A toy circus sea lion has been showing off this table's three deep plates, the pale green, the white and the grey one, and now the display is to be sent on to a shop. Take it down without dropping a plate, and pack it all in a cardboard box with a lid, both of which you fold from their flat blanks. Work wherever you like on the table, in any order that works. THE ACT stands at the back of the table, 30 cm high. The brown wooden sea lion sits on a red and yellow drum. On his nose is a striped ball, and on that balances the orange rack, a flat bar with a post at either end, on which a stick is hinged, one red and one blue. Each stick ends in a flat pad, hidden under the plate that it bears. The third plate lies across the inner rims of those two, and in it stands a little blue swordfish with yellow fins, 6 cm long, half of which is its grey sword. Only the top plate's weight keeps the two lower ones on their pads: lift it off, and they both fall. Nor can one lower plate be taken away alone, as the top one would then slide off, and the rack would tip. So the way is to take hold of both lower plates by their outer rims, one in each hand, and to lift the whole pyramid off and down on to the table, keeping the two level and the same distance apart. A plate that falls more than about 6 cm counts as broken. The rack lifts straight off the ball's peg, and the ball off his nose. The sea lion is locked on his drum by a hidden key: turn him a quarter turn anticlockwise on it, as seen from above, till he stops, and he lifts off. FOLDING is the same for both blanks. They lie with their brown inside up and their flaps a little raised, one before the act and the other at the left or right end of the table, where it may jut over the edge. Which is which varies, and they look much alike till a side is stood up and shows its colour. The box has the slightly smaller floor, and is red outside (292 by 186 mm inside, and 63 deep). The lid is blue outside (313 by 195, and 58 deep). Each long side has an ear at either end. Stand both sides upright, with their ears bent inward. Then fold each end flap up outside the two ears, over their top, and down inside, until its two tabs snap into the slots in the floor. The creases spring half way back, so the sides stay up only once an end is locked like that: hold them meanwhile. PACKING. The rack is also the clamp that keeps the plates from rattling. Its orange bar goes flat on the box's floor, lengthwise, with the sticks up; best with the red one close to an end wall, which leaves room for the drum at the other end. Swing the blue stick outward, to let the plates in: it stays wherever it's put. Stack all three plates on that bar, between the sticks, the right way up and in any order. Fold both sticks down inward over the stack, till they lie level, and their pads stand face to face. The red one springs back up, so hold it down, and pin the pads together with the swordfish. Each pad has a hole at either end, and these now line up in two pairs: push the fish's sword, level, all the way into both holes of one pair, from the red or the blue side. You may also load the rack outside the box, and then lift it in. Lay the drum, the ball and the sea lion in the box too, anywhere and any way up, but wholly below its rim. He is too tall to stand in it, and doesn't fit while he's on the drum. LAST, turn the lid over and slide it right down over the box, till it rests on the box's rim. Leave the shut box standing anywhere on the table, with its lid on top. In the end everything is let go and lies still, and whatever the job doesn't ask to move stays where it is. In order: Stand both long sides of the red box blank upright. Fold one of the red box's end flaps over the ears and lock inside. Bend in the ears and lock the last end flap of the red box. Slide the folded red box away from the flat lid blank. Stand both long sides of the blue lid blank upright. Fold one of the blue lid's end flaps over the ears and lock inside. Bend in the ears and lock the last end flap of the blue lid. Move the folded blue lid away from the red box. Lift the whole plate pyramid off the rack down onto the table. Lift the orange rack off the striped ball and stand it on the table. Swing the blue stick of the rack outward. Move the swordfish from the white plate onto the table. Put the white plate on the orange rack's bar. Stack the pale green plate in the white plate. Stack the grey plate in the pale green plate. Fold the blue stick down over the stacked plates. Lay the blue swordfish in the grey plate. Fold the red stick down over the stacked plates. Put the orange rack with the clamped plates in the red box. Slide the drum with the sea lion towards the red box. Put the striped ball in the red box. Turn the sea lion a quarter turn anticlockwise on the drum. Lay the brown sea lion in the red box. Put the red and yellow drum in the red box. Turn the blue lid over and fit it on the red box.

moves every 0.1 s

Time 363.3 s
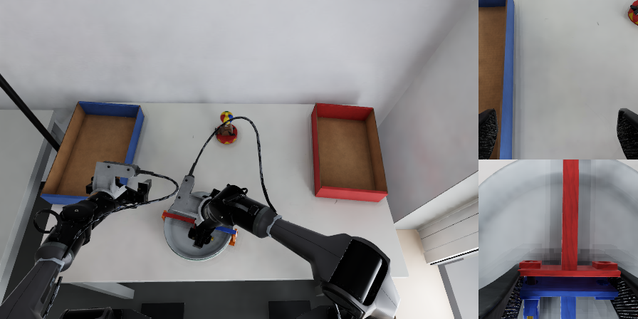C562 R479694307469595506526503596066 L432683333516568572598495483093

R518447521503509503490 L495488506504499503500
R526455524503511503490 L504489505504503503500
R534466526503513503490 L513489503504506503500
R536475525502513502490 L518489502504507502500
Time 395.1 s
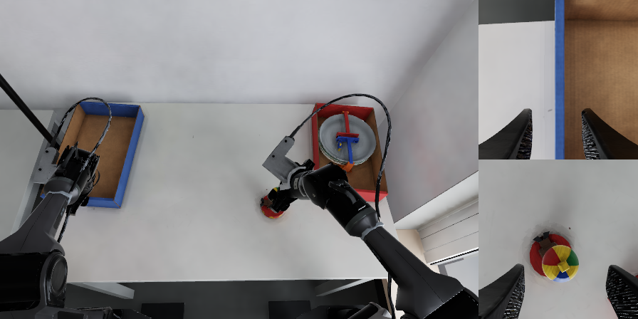C562 R529673325481593532562487577065 L399689324462592506506496600040

R502512500494499495500 L496501494497500502500
R502512499495499496500 L497501495497500502500
R502512499495499496500 L497501495497500502500
R502512500495499496500 L496502495497500502500
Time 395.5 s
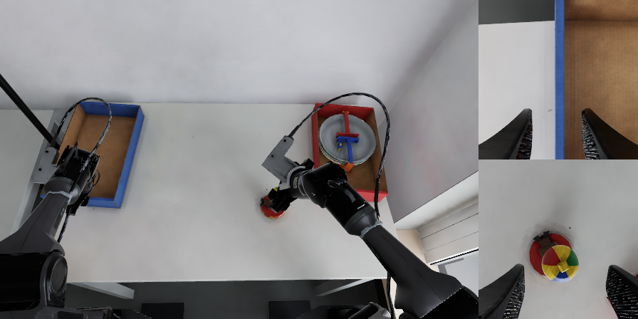C562 R529673325481593531562486577065 L399689324462592506506496600040

R502512500495500496500 L496502495497500502500
R502512499495500496500 L497501495497500502500
R502512499495500496500 L497501495497500502500
R502512499495500497500 L497501495497500502500
R502512499495500497500 L497501494497500502500
R502512499495500496500 L497502494496500502500
R501512499495500496500 L497502495497500502500
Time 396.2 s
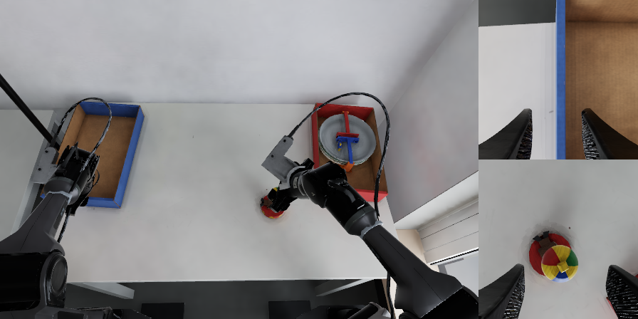C562 R529673325481593531561486578065 L399688324461592505506497600040

R502512499495500497500 L498502496497500501500
R502512499495500497500 L498502496
R502512499495500497500 L498502496
R501512499495500497500 L498501496
R501512499495500497500 L498501496
R501512499495500497500 L498501496
R502512499495500497500 L498502496
R501512499495500497500 L498502496
R501510499496500497500 L499501497
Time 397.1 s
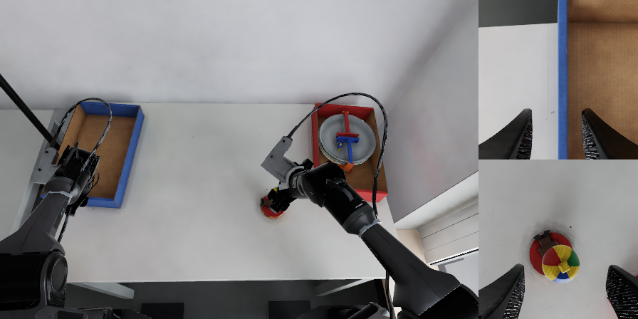C562 R529674325482594530561486578065 L398689324461592504506498600040

R501509499496500497500 L499501497
R502508499496500498500 L498501497
R502508499496501498500 L499501498
R502507499497500498500 L499501498
R501507499497500498500 L499501498
R501507499497500498500 L499501498
R501507499497500498500 L499501498
R501507499497500498500 L499501498
R501507499497500498500
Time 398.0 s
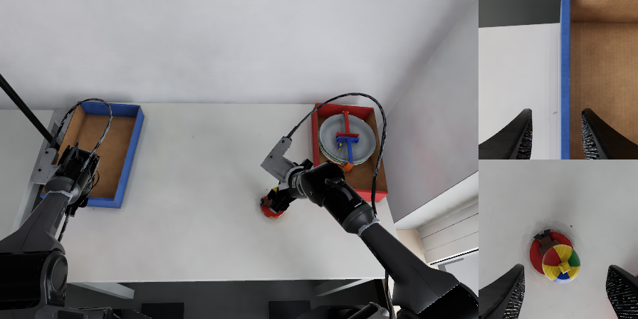C562 R529675325483594529561487578065 L398689323461592503505499600040

R501506499497500498500
R501504499
R501502500
hold
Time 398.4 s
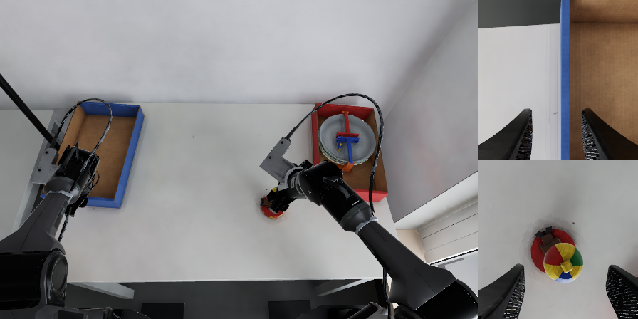C562 R530676325484595528561488578065 L398689323461592503505499600040

hold
R502511502
R503522503500501499500
R502532505
R502537507
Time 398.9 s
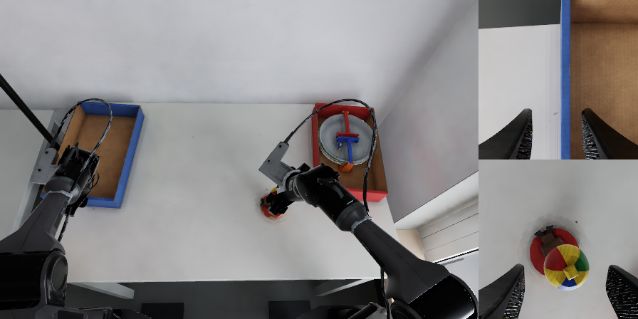C562 R530683325484595527561488579065 L398689323461592503505499600040

R502531507500502500500
R502523506
R503512504501501501460
R503506502501501501460
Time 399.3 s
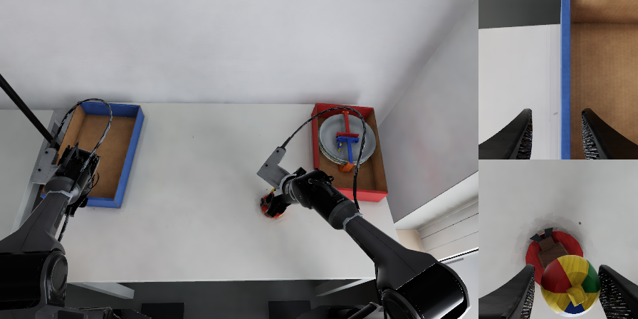C562 R530689327485595527561488578051 L398689323461592503505499600040

R503503501501501500460
R502502501500501500461
R502502500500501501461
R502502500500501500461
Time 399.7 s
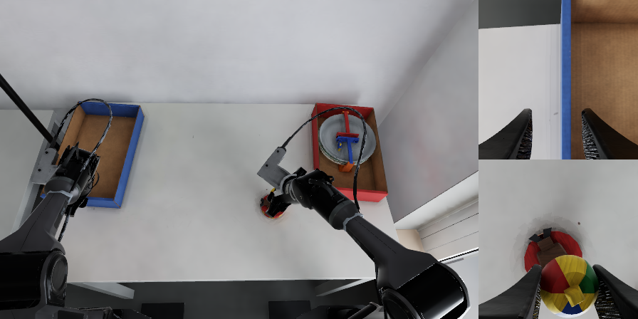C562 R530689327485595527561488578040 L398689323461592503505499600040

R502485501
R501469502
R514467509500498499490
R527472514500496498490
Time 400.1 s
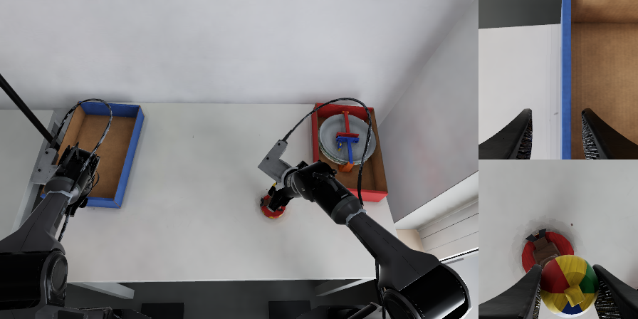C562 R531683329486595526560487579040 L398689323461592503505499600040

R525482511500496499490
R527492512499491497490
R530500514498486495490
R524502511498489495490
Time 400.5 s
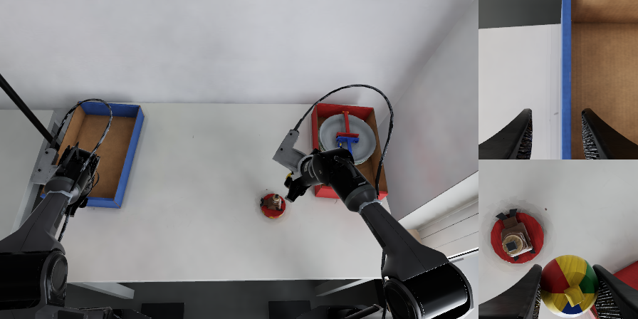C562 R541681334487596524551485585040 L398689323461592503505499600040

R526504512497487494490
R529503514496485494490
R524502511497488495490
R526502511497487495490
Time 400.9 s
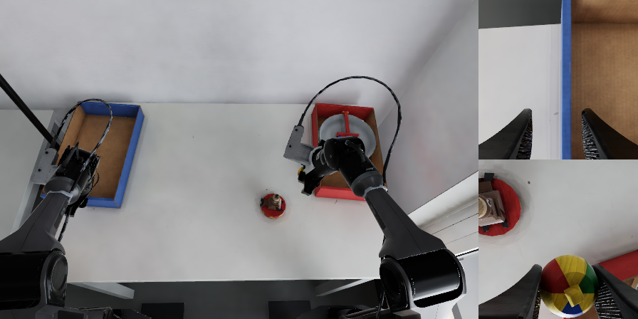C562 R549682340491598520536485592040 L398689323461592503505499600040

R530502512496486494490
R525501509497488495490
R528502510496487495490
R532502512496485494490
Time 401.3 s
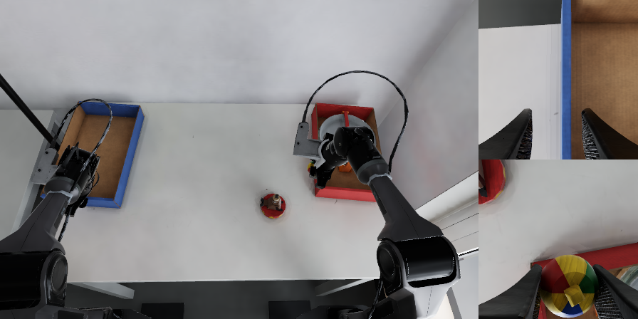C562 R557683345494598516522486596040 L398689323461592503505499600040

R527500508496488495490
R529502508496488494490
R532504510496486493490
R526503507496489495490
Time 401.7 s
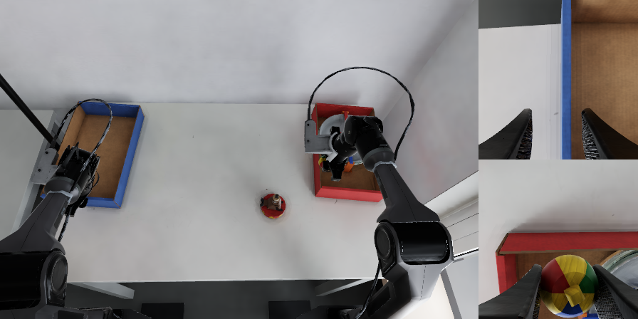C562 R566686351498599513506487599040 L398689323461592503505499600040

R519512502497494497490
R511517498498498499490
R508520497
R508520498
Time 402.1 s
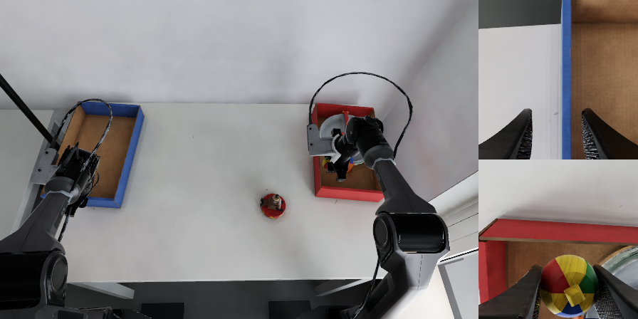C562 R570691352500599511502489599040 L398689323461592503505499600040

R507516497
R506511497
R504508496
R503507495
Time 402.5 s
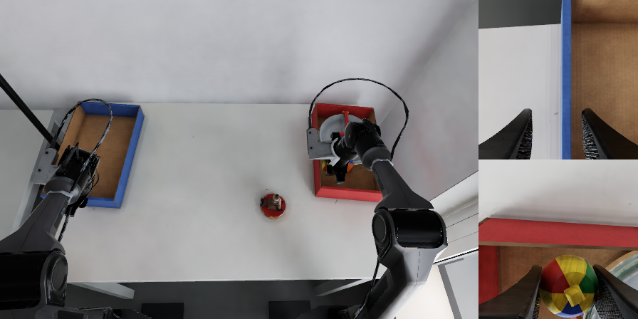C562 R571697353500599511502489599040 L398689323461592503505499600040

R503506495
R503506494
R503506494
R502505494
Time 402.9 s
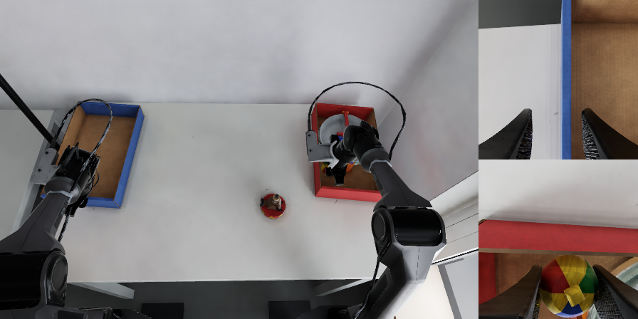C562 R571699353500599511502489599040 L398689323461592503505499600040

R502502495
R502499495
R502497494
R502497494
R502497494
R502497494
R502497494
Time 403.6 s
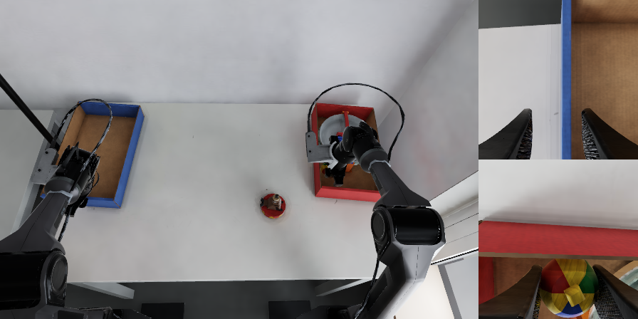C562 R571701353500599511502489599040 L398689323461592503505499600040

R502497494
R501496495
R501495496
R501495496
R501495496
R501495496
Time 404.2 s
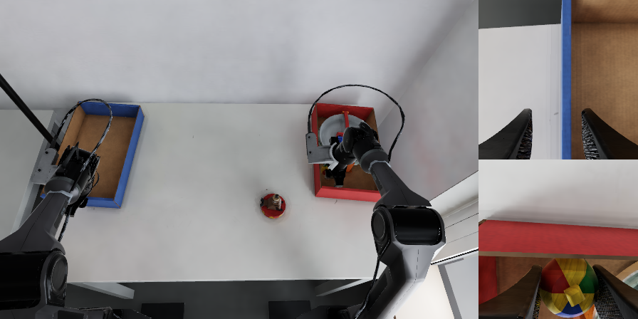C562 R572701352500599510502490599040 L398689323461592503505499600040

R501495497
R500495498
R500497499
R500498498
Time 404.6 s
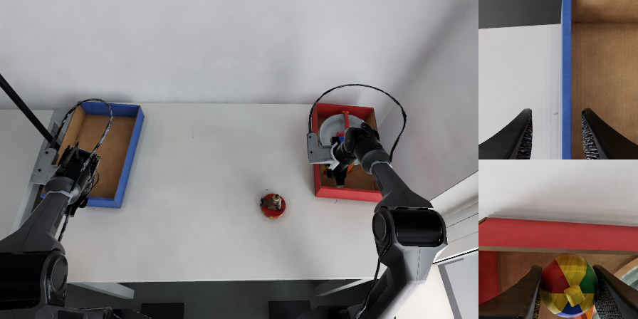C562 R572700352500599511502489599040 L398689323461592503505499600040

R500498498
R500498498
R499498498
R499499498
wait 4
R499511503
R498523507
R498526507
R498526506
R498519503
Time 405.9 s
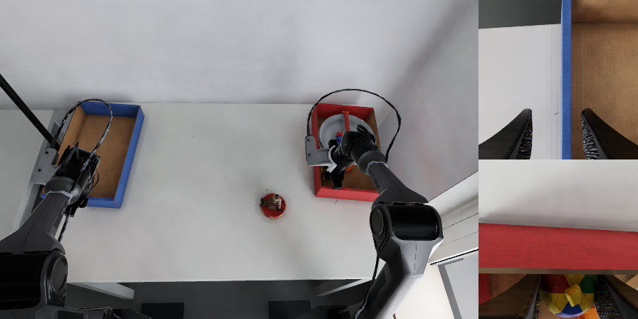C562 R572706353500599510502490599040 L398689323461592503505499600040

R498513503
R498509503500500500514
R498507502500500500509
R498506502500500500507
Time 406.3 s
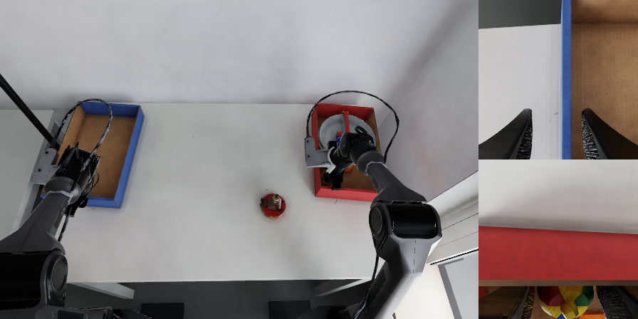C562 R572707353500599511503489599049 L398689323461592503505499600040

R498505502
R498505502
R498505502
R498484503
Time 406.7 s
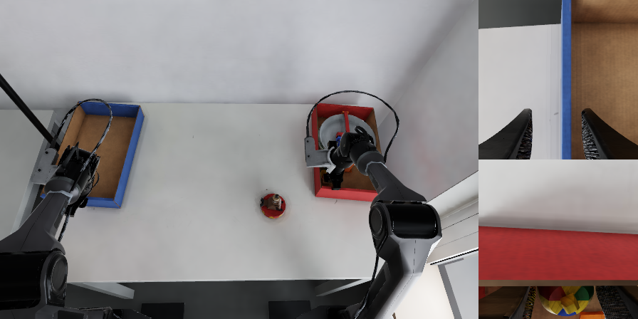C562 R572707353500599511503489599049 L398689323461592503505499600040

R498462504
R498450503
R498446501
R493459497500508501500
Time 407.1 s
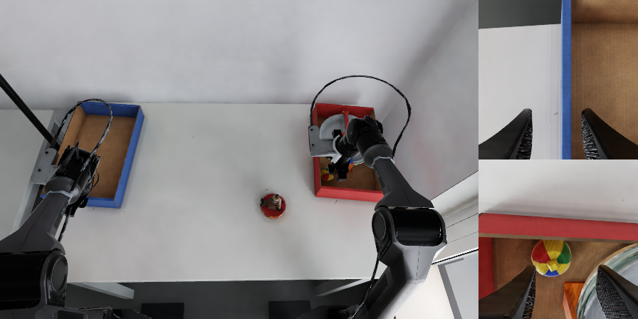C562 R572693354500599511503489599049 L398689323461592503505499600040

R488471494499516503500
R485479492499522503500
R482482491499523503500
R481486489500524503500
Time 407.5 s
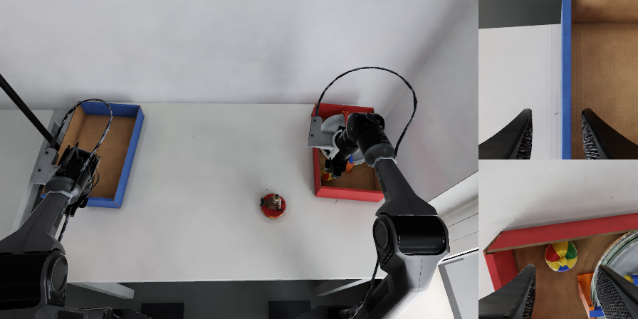C562 R568686351499599510526491596049 L398689323461592503505499600040

R480489488501524504500
R479494487500524504500
R478498487499524503500
R477501488498524503500
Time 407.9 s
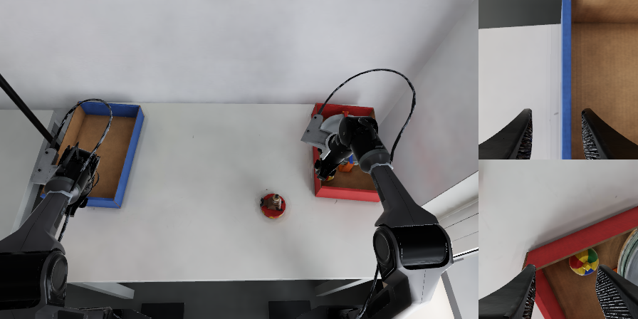C562 R561684346498600510551493586049 L398689323461592503505499600040

R477502488498525503500
R478502489498525503500
R479503489499525502500
R478503489499524502500
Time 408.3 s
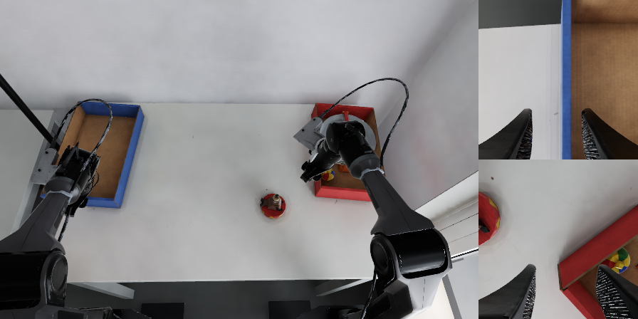C562 R554684341497600508573497569049 L398689323461592503505499600040

R478503490499524502500
R478502491500524503500
R478502491500524503500
R478503491500524502500
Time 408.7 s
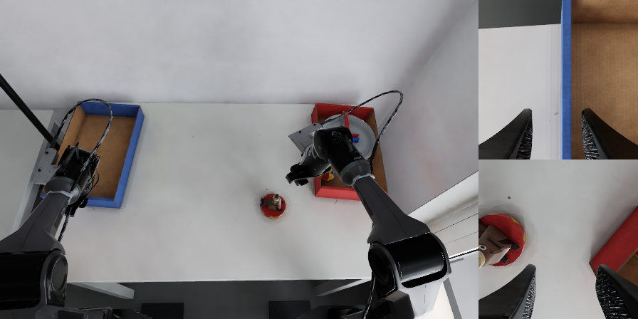C562 R547684336496600507588500547049 L398689323461592503505499600040

R478503491500525502500
R478504491500525502500
R479503491500525502500
R479503492500524502500
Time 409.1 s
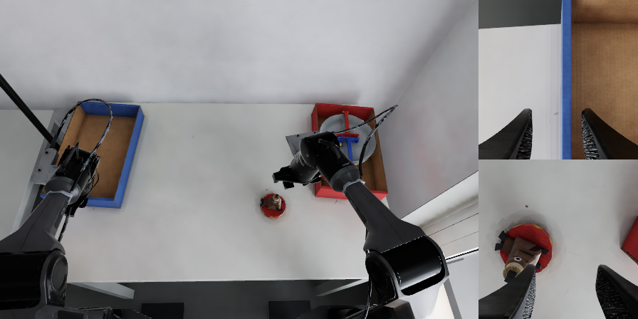C562 R540684332495600506598503520049 L398689323461592503505499600040

R480503493501522502500
R485503495501516501500
R488503497501513500500
R490503498501511500500
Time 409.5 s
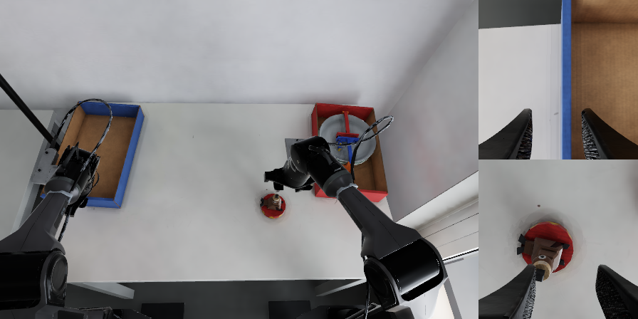C562 R535684329494600506600506501049 L398689323461592503505499600040

R491503498501510500500
R491504499501509500500
R492504500501508500500
R492503500501508500500
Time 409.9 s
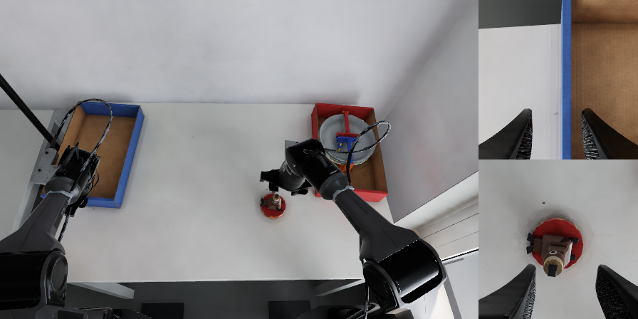C562 R532684327494600506599507491049 L398689323461592503505499600040

R492503499501508499500
R493503500501506499500
R496503502501503499500
R499503503
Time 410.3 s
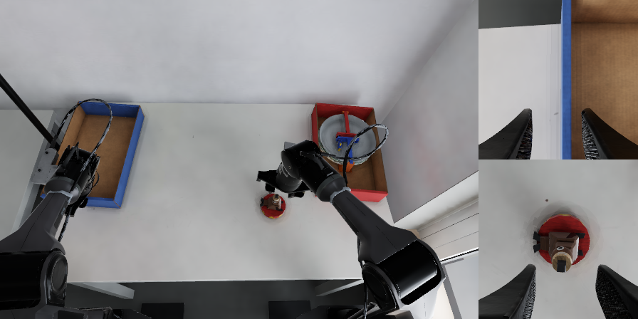C562 R530684326494600507598507483049 L398689323461592503505499600040

R499503503
R499503503
R499503504
R499503504
R500503503
R500503503
R499503503
R499504504
R499504504
R499503504
R500504504
R498514504500499497500
R497523504499499495500
R497528504498499494500
R498530504497499494500
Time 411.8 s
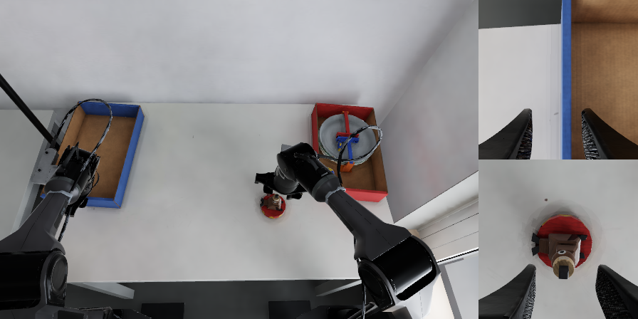C562 R530688326496600505599505484049 L398689323461592503505499600040

R499526503497499495500
R500522503497499496500
R500520502498499496500
R500519502498498496500
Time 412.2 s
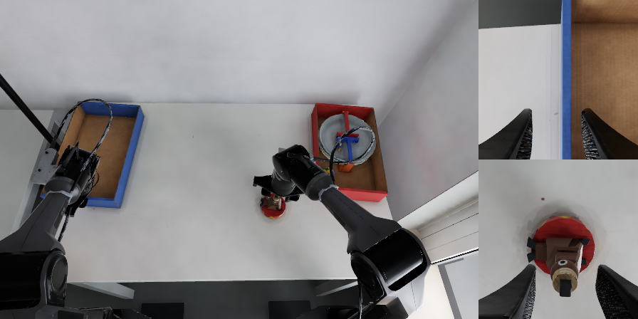C562 R529693326498600502599502483049 L398689323461592503505499600040

R500515502499499497500
R501515502499499497500
R501516501498499497500
R501516501498499496500
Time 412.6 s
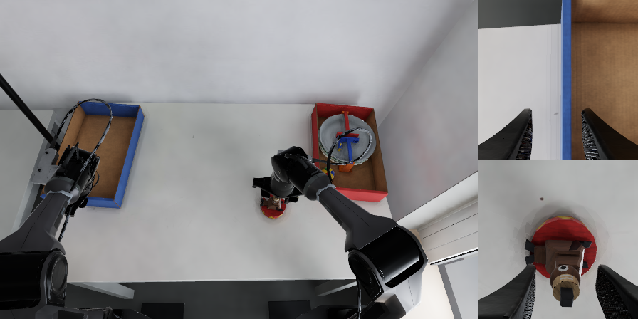C562 R529695326499600501599502484049 L398689323461592503505499600040

R501514501498499497500
R501511502499499497500
R501509502500498497500
R501509501499499497500
R501509501
R501508501
R501508501499499497500
R501508501500499497500
R501508501
R501508501
R501508502
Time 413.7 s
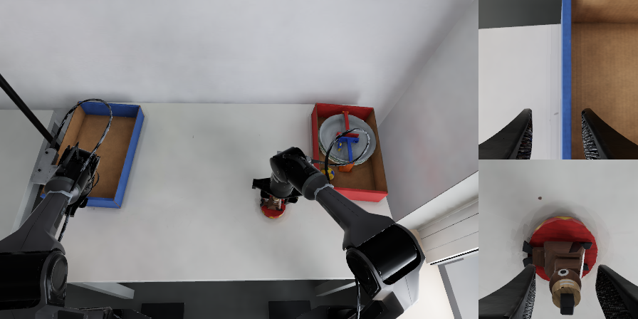C562 R530696326499600501599501484049 L398689323461592503505499600040

R501508502
R501506501
R500506501
R500506501
R500505501
R501505501
R501505501
R501505501
R501505501
R501505501
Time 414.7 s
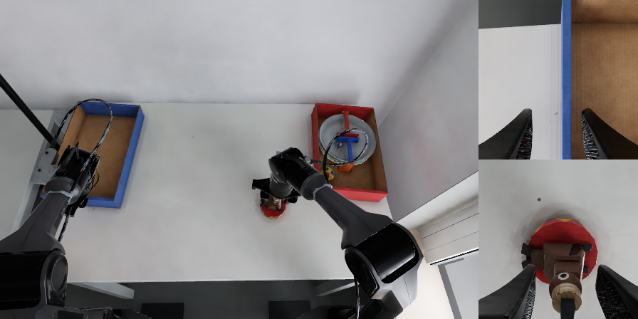C562 R530697326501600501599499484049 L398689323461592503505499600040

R500504501
R500503501
hold
hold
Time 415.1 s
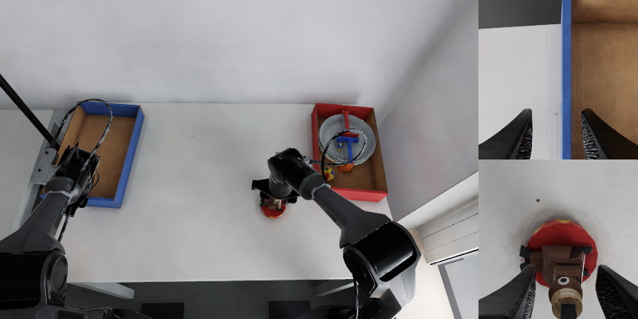C562 R530698326502600500599499484049 L398689323461592503505499600040

hold
R500496499499500502495
R499492499499500503495
R499492499499500503495
R499492500500500502495
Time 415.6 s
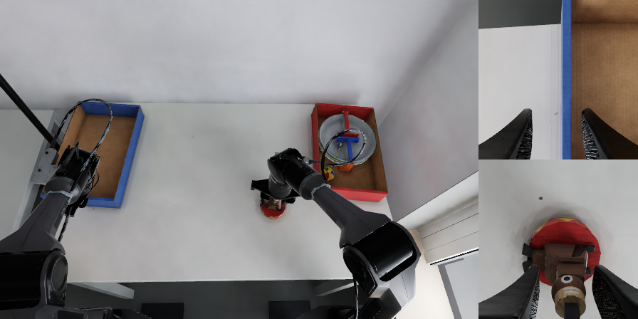C562 R529698326501600500599499485043 L398689323461592503505499600040

R500493500500500502495
R500493500500500502495
R500493500500500502495
R500493501500501501495
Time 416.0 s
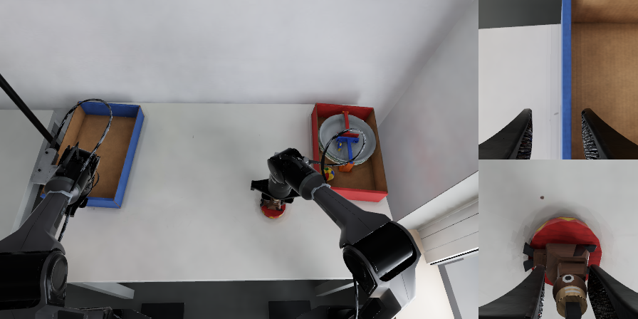C562 R529698326500600500599500485035 L398689323461592503505499600040

R501493501500501501495
R501493500500501501495
R501493500500501501495
R501493500500501501495
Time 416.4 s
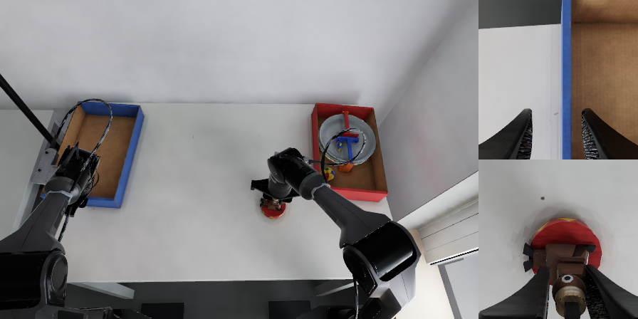C562 R529698326500600500599500485029 L398689323461592503505499600040

R501493500500501501495
R500493500500500501495
R500493500501500502495
R500494500501501502495
